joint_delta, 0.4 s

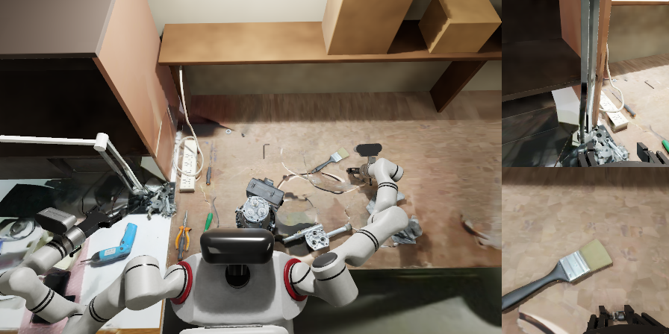R joints 38 72 -106 -30 -94 -55 149, 491 -491 17, 47 4 -88, 7 -100 0, 29. L joints 24 -80 18 103 72 106 -143, 234 423 267, 74 -30 -60, -37 -93 1, 63. Camera -101 -35 1204, 46 0 -89, -2 -100 -1

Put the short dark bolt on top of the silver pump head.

R486487501470499498517471
